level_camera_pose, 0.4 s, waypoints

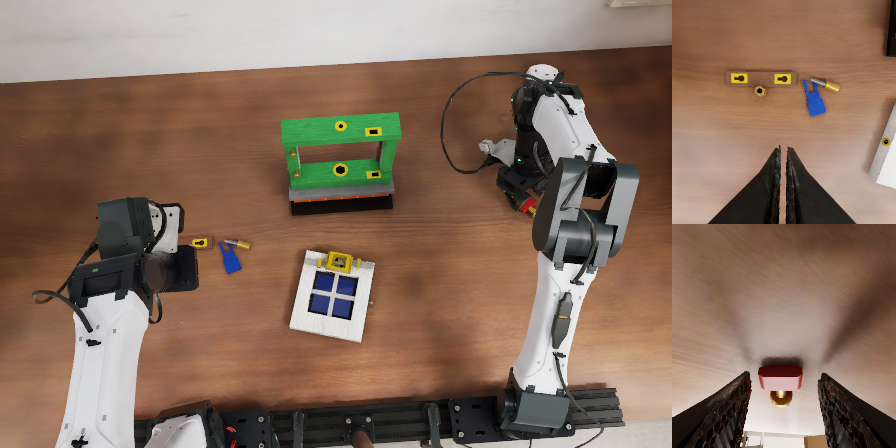R 374 887 398, 22 94 -28, 81 -1 59, 53. L -261 767 222, -2 94 35, 100 0 7, 4. Camera 909, 0 93 36, 100 1 0
R594722350522594472581499559053 L435692306498594535600500507004

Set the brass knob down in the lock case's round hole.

R594724348522593470580500560054 L435692306498593535600500507003
